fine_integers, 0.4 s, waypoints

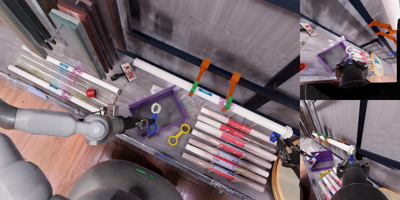R 526 -374 366, 70 58 -42, 65 -76 2, 19. L 398 80 210, 52 -50 -69, 7 -78 62, 15. Camera 181 -19 1291, 26 13 -96, 45 -89 0
52581,-37427,36593,-22308,-8326,-14352,1864,39844,8004,21007,24086,3176,6468,1544

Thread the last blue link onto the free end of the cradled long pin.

52576,-37418,36578,-22305,-8321,-14353,0,37803,7417,23857,20918,-2869,9637,0
